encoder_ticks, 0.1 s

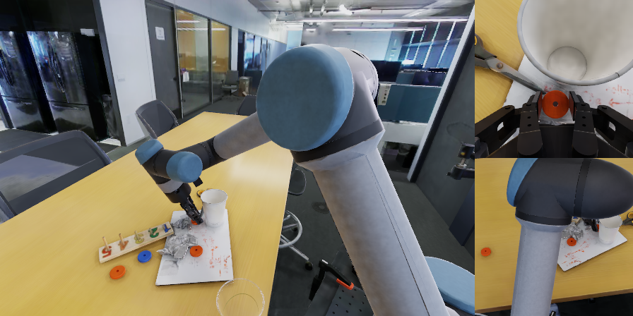R joints -178 -56 90 -113 -112 118, 613 60 40, -18 -39 -91, -92 40 1, 35. Camera 105 448 555, 59 -69 -42, -75 -66 3
21,1416,3071,766,769,3388,35

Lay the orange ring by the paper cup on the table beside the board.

22,1403,3060,788,769,3389,28
